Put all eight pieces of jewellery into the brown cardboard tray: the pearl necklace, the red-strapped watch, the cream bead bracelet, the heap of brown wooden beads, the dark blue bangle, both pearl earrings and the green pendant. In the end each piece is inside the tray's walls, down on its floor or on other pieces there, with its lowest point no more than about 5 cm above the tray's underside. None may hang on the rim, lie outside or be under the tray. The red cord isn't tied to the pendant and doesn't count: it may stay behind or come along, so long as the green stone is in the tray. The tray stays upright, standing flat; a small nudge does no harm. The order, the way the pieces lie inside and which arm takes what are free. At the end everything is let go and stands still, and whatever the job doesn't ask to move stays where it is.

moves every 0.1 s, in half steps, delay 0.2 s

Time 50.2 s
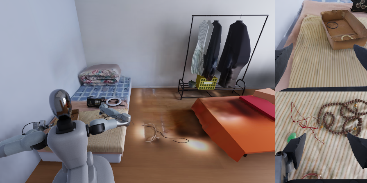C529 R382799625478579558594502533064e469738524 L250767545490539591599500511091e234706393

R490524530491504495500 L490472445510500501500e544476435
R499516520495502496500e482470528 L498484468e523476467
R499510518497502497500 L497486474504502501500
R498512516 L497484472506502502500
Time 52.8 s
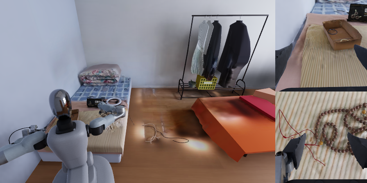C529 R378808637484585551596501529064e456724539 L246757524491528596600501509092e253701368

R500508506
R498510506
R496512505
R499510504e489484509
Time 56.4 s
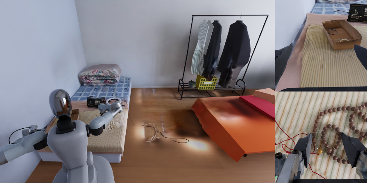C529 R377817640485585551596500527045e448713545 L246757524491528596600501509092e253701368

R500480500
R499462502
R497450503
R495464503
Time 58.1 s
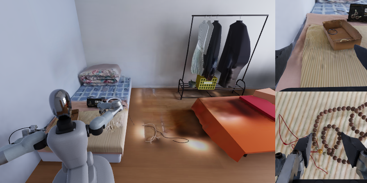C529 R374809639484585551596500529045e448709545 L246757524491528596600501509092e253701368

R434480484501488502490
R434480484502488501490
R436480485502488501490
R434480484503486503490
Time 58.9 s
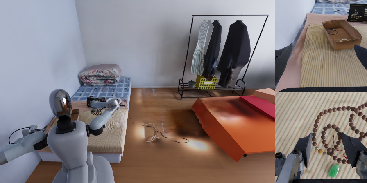C529 R348802633473583549589502545045e439707549 L246757524491528596600501509092e253701368

R439480488502488501490
R439482488502488501490
R437482487503490503490
R439480488504490501490
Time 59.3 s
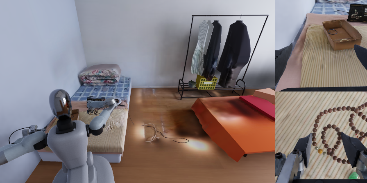C529 R334798630468582548585502553045e432705551 L246757524491528596600501509092e253701368

R437480487502488501490e459482505
R437478487501488502490e459478505
R442480493504490501490
R439482490504490501490
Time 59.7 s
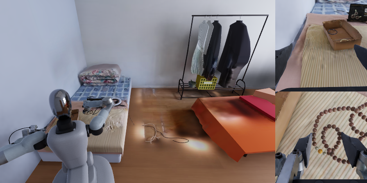C529 R320794626463581546580502560045e425703552 L246757524491528596600501509092e253701368

R439482488502488501490
R439482488502488501490
R436482491503490503490
R437484487501490502490
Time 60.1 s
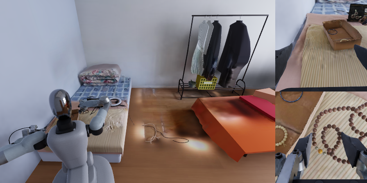C529 R308791623459580544574502567045e417701553 L246757524491528596600501509092e253701368

R437490487502490501490e451486497
R435492489504488501490e447488496
R439492490504488501490
R442496493502490501490
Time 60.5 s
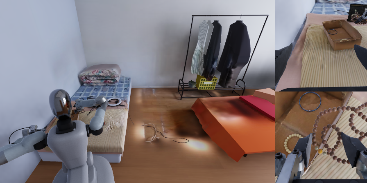C529 R294788620454578541568502573045e407700553 L246757524491528596600501509092e253701368

R437500489502490501490
R439504488502490501490
R443518489502490501490
R444530491502490501490
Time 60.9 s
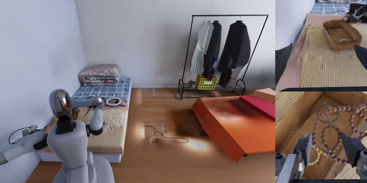C529 R278787616449577538561502579045e396701551 L246757524491528596600501509092e253701368

R451534491502490501490
R468548497502492501490
R482560504502496501490
R491566502500496500490
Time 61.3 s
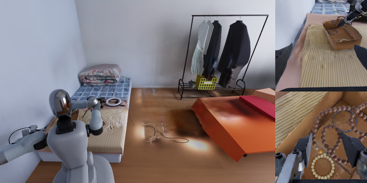C529 R268792614445576535555501584045e387705550 L246757524491528596600501509092e253701368

R494540498
R501530504e497532497
R500532506e497534497
R501538498
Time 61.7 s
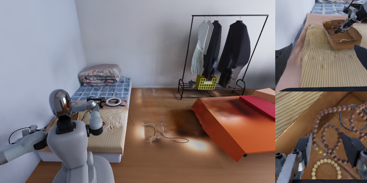C529 R266802613444576534552500585045e383711548 L246757524491528596600501509092e253701368

R498528499
R498520501
R499520502
R500518500
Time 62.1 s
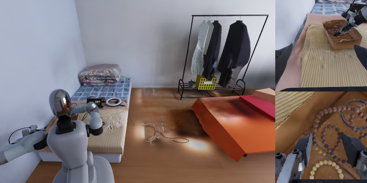C529 R266807614444576534553500585045e382716547 L246757524491528596600501509092e253701368

R501516498
R501516498
R500512500
R501508498500502500514
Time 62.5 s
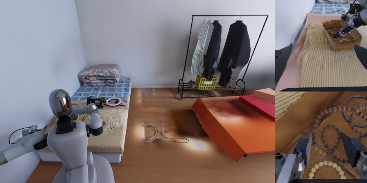C529 R265810614444576534553500585045e382721547 L246757524491528596600501509092e253701368

R500500500500502500513
R501500498500500500511
R502502501500500500505
hold
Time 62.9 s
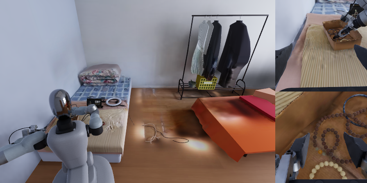C529 R265811613445576535553500585054e382723546 L246757524491528596600501509092e253701368

hold
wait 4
R521464493
R542428484
R556410478498500499500
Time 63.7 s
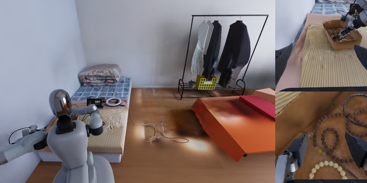C529 R266811613445576535553500585057e384722547 L246757524491528596600501509092e253701368

R557420464495498496500
R559452460493498494500
R559470464495498495500
R556484468495498495500e550456505
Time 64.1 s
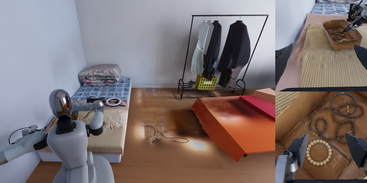C529 R281795609447578534555501584057e402712552 L246757524491528596600501509092e253701368

R558488470497500495500e545450504
R564494472500500492500
R564502470496500493500
R562502469495500495491
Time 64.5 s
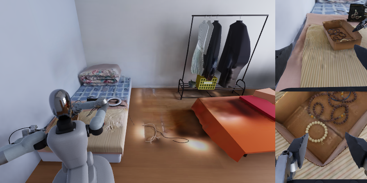C529 R293793604451581532555500583057e413704553 L246757524491528596600501509092e253701368

R566500472496500493491e541454495
R562502469496500493493e533446492
R561500473498500493490
R567508473496502493492
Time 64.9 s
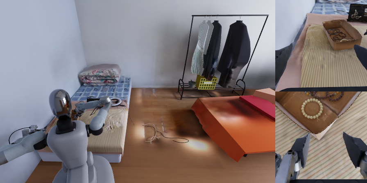C529 R305794599454584530556501583050e421700553 L246757524491528596600501509092e253701368

R564510472496502493494
R562512471495500495490e532460488
R564514470495500495492e530456488
R566514477498500493494
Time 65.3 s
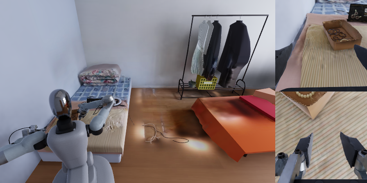C529 R317795594458586528558501582041e430695551 L246757524491528596600501509092e253701368

R563516474496500493490
R564518472496502493491e531474486
R561516473496502493494e525470486
R564516472496500493492
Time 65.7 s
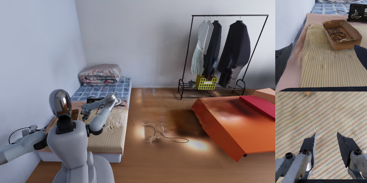C529 R332799589463589526559501581028e438689548 L246757524491528596600501509092e253701368

R566516472495500495493
R564518472495502495495
R562516471495502495500e523472483
R564516472496500493500e519466482
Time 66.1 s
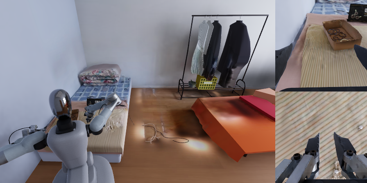C529 R343802585466591524559501581021e444686545 L246757524491528596600501509092e253701368

R560514477498500493500
R537510485
R529508485497500497500
R529506485e498472491
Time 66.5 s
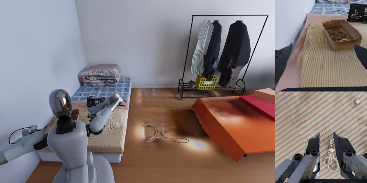C529 R355805580470593522560500580020e449682542 L246757524491528596600501509092e253701368

R530508488e494468492
R526506488499500496500
R519506491
R515504492
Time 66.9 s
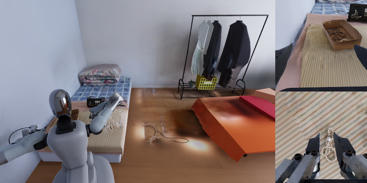C529 R361806578471593521560501580020e450679540 L246757524491528596600501509092e253701368

R517504492e493480496
R514502493e488474497
R516502494499500498500
R512502493
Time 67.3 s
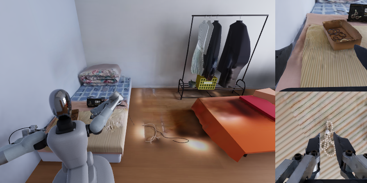C529 R364807577472594521560500580020e450677539 L246757524491528596600501509092e253701368

R505502495
R503500497e494492500
Re492492500
hold
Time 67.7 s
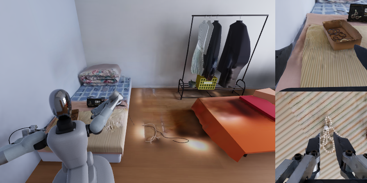C529 R366808576472594521561501579020e450675539 L246757524491528596600501509092e253701368

hold
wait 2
R497508503
R495518505
R494524507
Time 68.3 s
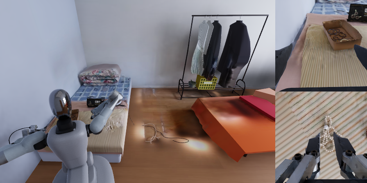C529 R365808576472594520560500580020e448675539 L246757524491528596600501509092e253701368

R492524508
R491524510e474506514
R492522508e474506514
R496524507
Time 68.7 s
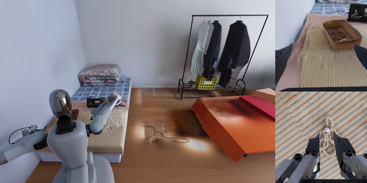C529 R364812577472594520561501580020e446676541 L246757524491528596600501509092e253701368

R496526507
R496518505501500498489
R496508505500500500489
R499502504500500500483
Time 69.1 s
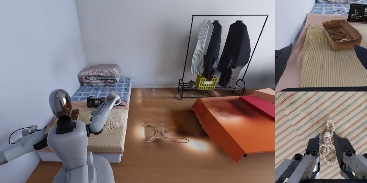C529 R363817578473594520560500580017e442678543 L246757524491528596600501509092e253701368

R501502502500500500488
R500502500500500500493
R500502500500500500493
R499500502500500500493
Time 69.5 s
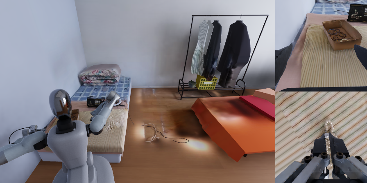C529 R363817578473594520560500580007e441678544 L246757524491528596600501509092e253701368

R499490502
R500480500
R500464500
R500454500
R498468499
R498488499
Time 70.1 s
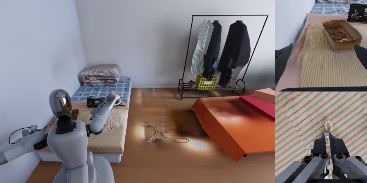C529 R363812578473594520560500580007e442676542 L246757524491528596600501509092e253701368

hold
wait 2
R473488507
R445480518501502502493
R432474529
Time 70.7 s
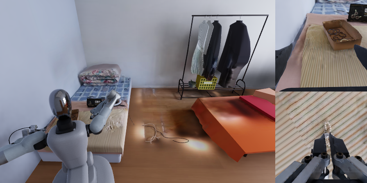C529 R362810578473594520561501580007e442674542 L246757524491528596600501509092e253701368

R437476526
R434474528504502501493
R434474528
R435476526503500503493
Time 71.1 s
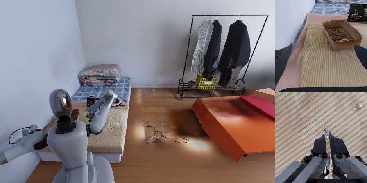C529 R350805583472594521561501579007e434673544 L246757524491528596600501509092e253701368

R434476530
R436476528501502502493e443488503
R434474528e439486502
R436474530506500502493
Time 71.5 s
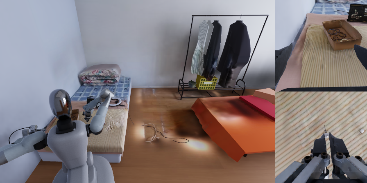C529 R336800587471593522562501578007e425672546 L246757524491528596600501509092e253701368

R436474530
R435478526501502502493
R432478529
R434480528503502503493
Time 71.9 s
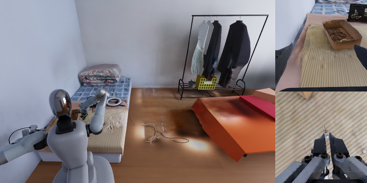C529 R324795592470592524563500578007e414671546 L246757524491528596600501509092e253701368

R432484529
R433490527503502503493
R430490529
R433502527
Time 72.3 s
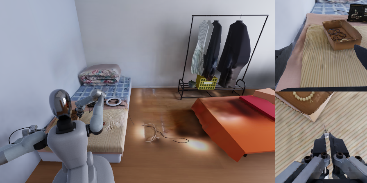C529 R310792597469592525564500577007e403674547 L246757524491528596600501509092e253701368

R430512529503502503493
R435516526e455554506
R444532522e462564508
R449546521501502504493
